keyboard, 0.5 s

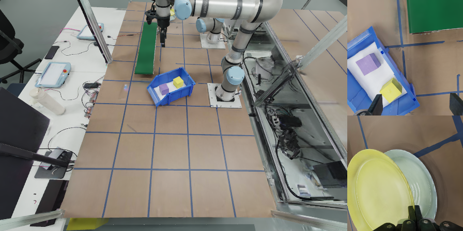R -1 842 1967, -23 77 -60, 26 64 72, 4. L -39 563 854, 1 100 1, 8 -1 100, 88. Camera 917, 4 88 48, 100 -4 0

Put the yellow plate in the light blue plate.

R> d3 f19 w13 x4
